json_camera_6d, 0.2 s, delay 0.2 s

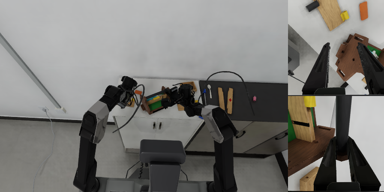R 139 -32 999, -52 -39 76, -17 -83 -54, 16. L -96 20 945, 5 9 99, 54 -84 5, 40. Camera 927, 0 -56 -83
{"right": {"position": [0.139, -0.032, 0.999], "rotation": [-0.837, 0.411, -0.362, -0.172, -0.825, -0.538], "gripper": 0.016}, "left": {"position": [-0.096, 0.020, 0.945], "rotation": [-0.843, -0.530, 0.088, 0.535, -0.843, 0.053], "gripper": 0.040}}

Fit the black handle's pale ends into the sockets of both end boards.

{"right": {"position": [0.139, -0.031, 0.999], "rotation": [-0.836, 0.411, -0.363, -0.173, -0.826, -0.537], "gripper": 0.000}, "left": {"position": [-0.117, 0.009, 0.979], "rotation": [-0.658, -0.751, -0.054, 0.752, -0.659, 0.014], "gripper": 0.041}}
